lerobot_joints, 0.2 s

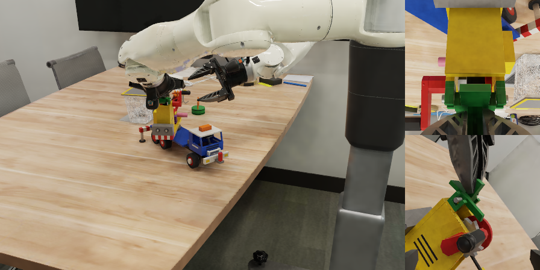R joints -28 -29 -6 -113 25 6 -19, 491 -61 192, 75 61 -26, 59 -43 68, 70. L joints 0 -54 23 -65 106 -5 43, 560 31 198, 23 -78 -59, 96 27 1, 9. Camera 47 1043 529, 33 -86 -38, -93 -36 -1
{"right_j1.pos": -27.7, "right_j2.pos": -29.2, "right_j3.pos": -5.9, "right_j4.pos": -112.7, "right_j5.pos": 24.7, "right_j6.pos": 6.0, "right_j7.pos": -18.8, "right_grip.pos": 77, "left_j1.pos": 0.1, "left_j2.pos": -54.2, "left_j3.pos": 22.5, "left_j4.pos": -65.0, "left_j5.pos": 106.0, "left_j6.pos": -5.3, "left_j7.pos": 42.9, "left_grip.pos": 10}

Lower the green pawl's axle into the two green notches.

{"right_j1.pos": -27.7, "right_j2.pos": -29.2, "right_j3.pos": -5.9, "right_j4.pos": -112.7, "right_j5.pos": 24.7, "right_j6.pos": 6.0, "right_j7.pos": -18.8, "right_grip.pos": 78, "left_j1.pos": -1.6, "left_j2.pos": -53.4, "left_j3.pos": 21.9, "left_j4.pos": -66.2, "left_j5.pos": 105.6, "left_j6.pos": -6.4, "left_j7.pos": 43.2, "left_grip.pos": 0}
